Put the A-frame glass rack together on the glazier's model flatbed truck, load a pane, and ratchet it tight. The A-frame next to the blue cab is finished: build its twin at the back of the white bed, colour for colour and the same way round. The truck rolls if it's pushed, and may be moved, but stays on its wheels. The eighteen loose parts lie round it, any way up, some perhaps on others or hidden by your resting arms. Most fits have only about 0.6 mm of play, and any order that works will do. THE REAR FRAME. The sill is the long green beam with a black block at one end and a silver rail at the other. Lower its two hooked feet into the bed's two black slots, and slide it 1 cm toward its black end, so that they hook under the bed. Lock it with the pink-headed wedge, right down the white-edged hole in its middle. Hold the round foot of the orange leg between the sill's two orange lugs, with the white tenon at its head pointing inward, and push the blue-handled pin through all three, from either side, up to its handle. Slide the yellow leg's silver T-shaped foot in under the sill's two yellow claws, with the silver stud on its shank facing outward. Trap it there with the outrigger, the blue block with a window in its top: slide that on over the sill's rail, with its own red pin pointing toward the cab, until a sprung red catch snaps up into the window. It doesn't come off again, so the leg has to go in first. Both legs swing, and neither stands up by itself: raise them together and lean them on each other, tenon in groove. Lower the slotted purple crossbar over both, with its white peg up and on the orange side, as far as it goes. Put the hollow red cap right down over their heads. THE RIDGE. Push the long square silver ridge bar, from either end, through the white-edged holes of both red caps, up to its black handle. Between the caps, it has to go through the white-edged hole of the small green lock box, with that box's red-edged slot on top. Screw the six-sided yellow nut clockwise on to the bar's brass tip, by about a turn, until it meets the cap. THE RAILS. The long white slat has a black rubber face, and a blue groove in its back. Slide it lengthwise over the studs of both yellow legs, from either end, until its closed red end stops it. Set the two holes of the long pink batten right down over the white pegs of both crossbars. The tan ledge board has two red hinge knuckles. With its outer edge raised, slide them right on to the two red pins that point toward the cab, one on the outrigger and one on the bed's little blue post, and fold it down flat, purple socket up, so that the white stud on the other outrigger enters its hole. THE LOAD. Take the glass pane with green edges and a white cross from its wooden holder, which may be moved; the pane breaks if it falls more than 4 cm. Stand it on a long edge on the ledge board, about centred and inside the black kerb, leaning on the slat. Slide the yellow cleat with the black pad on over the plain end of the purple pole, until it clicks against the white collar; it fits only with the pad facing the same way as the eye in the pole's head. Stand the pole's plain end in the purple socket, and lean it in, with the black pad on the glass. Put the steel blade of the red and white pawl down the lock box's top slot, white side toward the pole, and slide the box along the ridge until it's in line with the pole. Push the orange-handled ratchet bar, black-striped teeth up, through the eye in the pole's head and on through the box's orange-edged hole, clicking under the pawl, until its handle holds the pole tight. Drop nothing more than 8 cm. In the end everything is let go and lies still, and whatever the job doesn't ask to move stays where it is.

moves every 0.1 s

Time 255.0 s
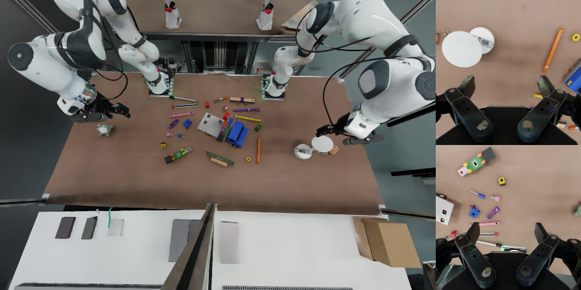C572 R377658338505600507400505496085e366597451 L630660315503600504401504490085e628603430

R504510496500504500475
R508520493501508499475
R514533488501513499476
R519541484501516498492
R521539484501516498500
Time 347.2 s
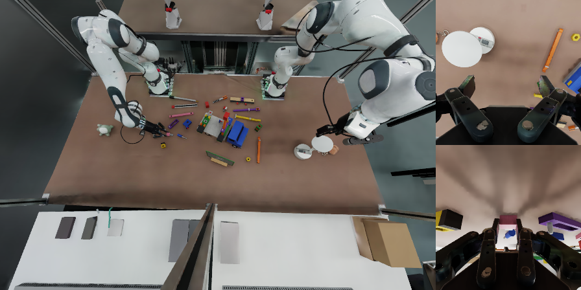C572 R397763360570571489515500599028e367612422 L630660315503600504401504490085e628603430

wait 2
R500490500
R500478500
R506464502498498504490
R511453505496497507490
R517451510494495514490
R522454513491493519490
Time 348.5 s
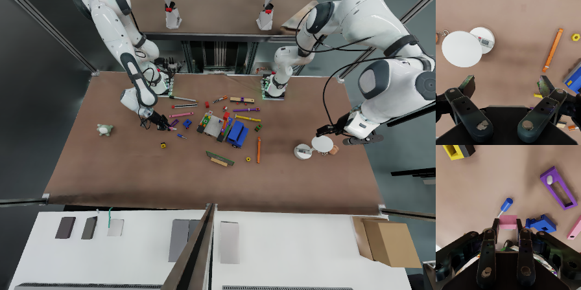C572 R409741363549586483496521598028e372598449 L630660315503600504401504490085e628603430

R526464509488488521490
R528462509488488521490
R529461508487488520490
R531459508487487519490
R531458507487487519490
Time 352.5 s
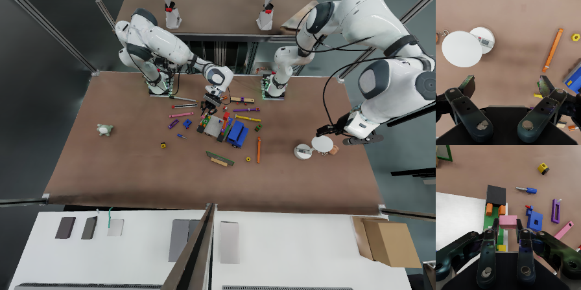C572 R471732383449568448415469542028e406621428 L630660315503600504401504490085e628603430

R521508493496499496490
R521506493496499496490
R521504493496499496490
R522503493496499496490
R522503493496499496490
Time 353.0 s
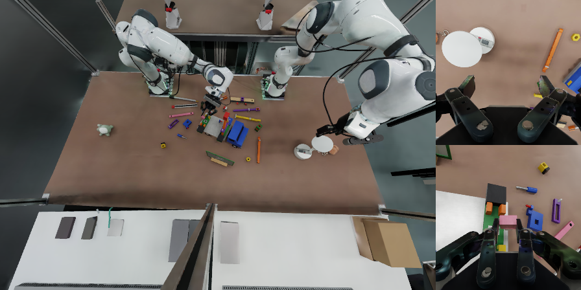C572 R472734383449568447415468541028e407622428 L630660315503600504401504490085e628603430

R522503493496499496490
R519504495496500496490
R512504497497500497490
R506503499
hold
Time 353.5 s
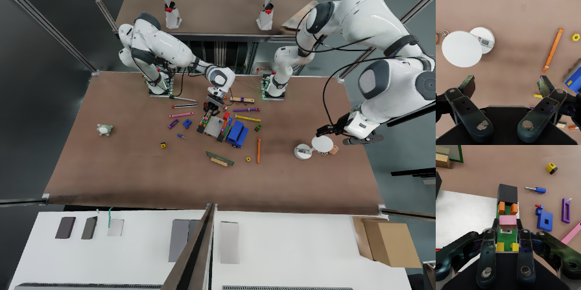C572 R477735382452568445413473542028e410624427 L630660315503600504401504490085e628603430

R499498499
R498496499
R498496500
R497497500
R497497500
R498497500
R498497500
R498497500
R498497500
R498497500
R498497500
R498498500
R498499501
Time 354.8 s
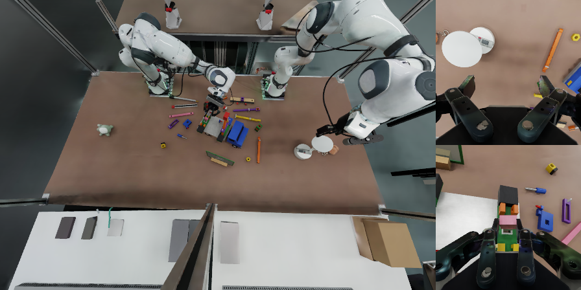C572 R477735381452568444413473542028e410624427 L630660315503600504401504490085e628603430

R497500501
R497500501
R498501501
hold
hold
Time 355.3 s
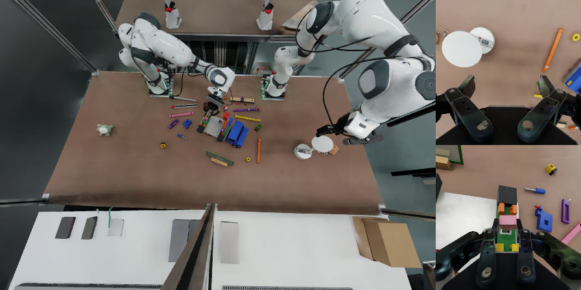C572 R477735381452567444413473542028e409624427 L630660315503600504401504490085e628603430

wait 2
R500503500
R500505500
R501508501
R501510501
R504510500
R506510499
R509510499
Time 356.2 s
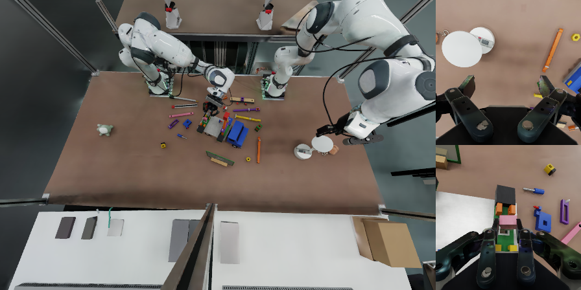C572 R475735381451567444414472542028e409624427 L630660315503600504401504490085e628603430

R511510499
R512511498
R514511498
R512511499499500495490
R511511500498500491490
R508511501496500488490
R502509501495500487490
R498506501494499486490
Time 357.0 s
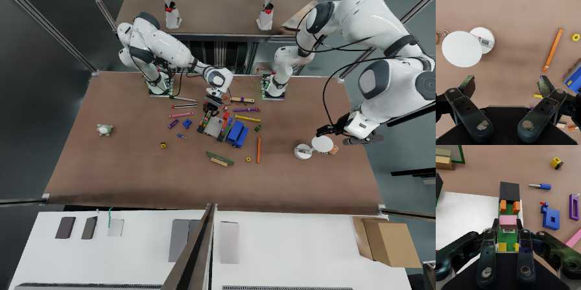C572 R477738381456569443412480543028e408623427 L630660315503600504401504490085e628603430

R498504502494499485490
R497505502494499485490
R497505503494499485490
R498505503496499489490
R498504503497500493490
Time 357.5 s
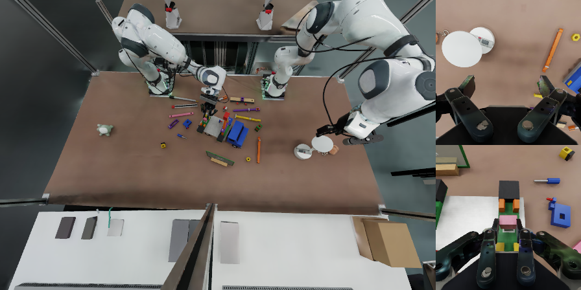C572 R475739382468571437410498543028e403617430 L630660315503600504401504490085e628603430

R500502502498500496490
R500502502
R501502501
R501502501
R501501501
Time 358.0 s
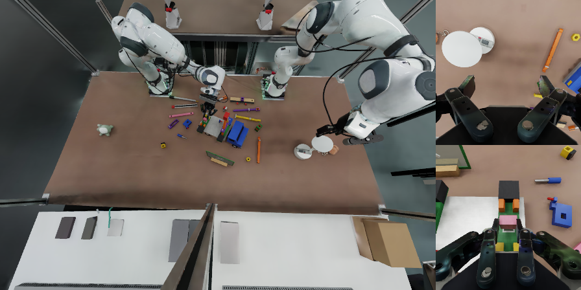C572 R475739382469570436410500543028e402617431 L630660315503600504401504490085e628603430

R501501501
hold
hold
hold
hold
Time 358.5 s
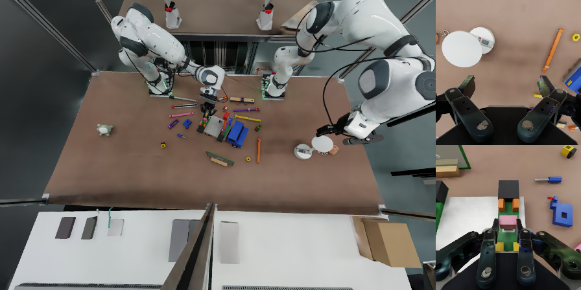C572 R475740382470570436410501543028e402616430 L630660315503600504401504490085e628603430

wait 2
R501501501
R502502501
R501503501
R500504501
R499505500
R499505499
R499506499
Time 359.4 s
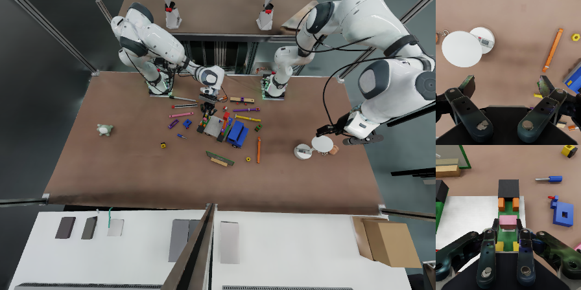C572 R475740382470570435410501543028e402616430 L630660315503600504401504490085e628603430

R499507498
R500508498
R501510498
R501511498
R502512499
R502512500
R501513500
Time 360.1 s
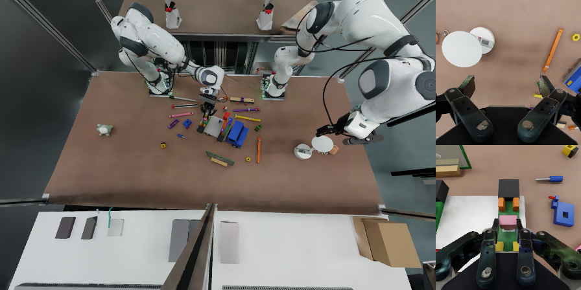C572 R475740382471570435410502543028e402616430 L630660315503600504401504490085e628603430

R501514500
R500515500
R500516500
R501517499
R501516499
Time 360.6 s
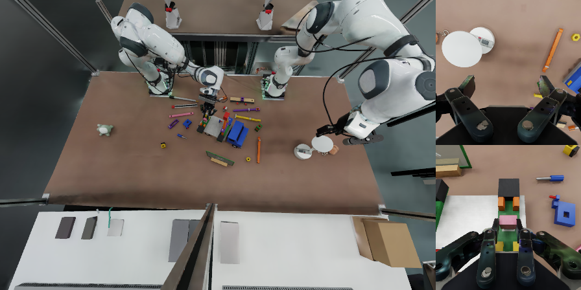C572 R475741382471570435409503542028e402617430 L630660315503600504401504490085e628603430

R501515499
R501514499
R501513499
R501512499
R501510499
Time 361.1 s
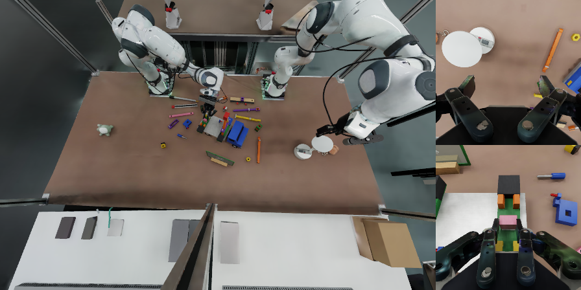C572 R475743382471571435409502542028e403618429 L630660315503600504401504490085e628603430

R501506499
R501504500
R501504499
R501504499
R501502500
R501499500
R500502500
R500504501
R499507502
R498509503
R498509503
R498509503
